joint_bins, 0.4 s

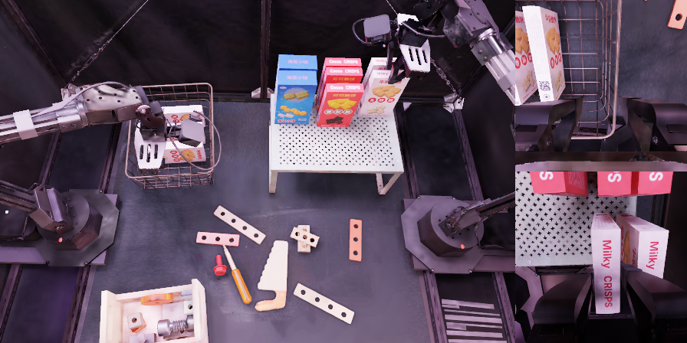R joints -62 -7 -3 9 94 -63, 284 -287 295, 0 18 -98, 100 2 0, 20. L joints 28 -15 29 2 77 21, 122 248 169, -1 1 -100, -100 -9 1, 39. Camera -293 8 957, 44 0 -90, 2 -100 1

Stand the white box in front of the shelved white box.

130 127 129 127 127 129 154 135 132 127 128 125 135 176
